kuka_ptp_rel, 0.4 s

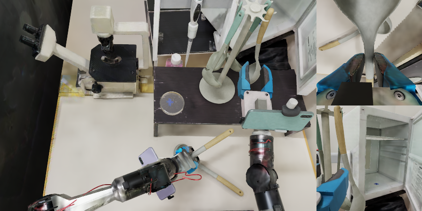R joints 4 50 -44 45 -17 89, 403 -312 434, 98 -15 15, -16 -99 3, 40. L joints -67 97 -85 15 57 -55, 221 -157 161, 34 -41 -85, 87 48 11, 17. Camera -2 3 1046, 43 -5 -90, -4 -100 3

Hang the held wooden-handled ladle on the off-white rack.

R: PTP_REL {A1 -11.45, A2 -1.47, A3 -3.77, A4 0.99, A5 21.75, A6 9.33}
R: GRIP(41.6)
L: PTP_REL {A1 -1.80, A2 1.95, A3 -3.54, A4 6.82, A5 0.06, A6 -12.07}
L: GRIP(0.0)
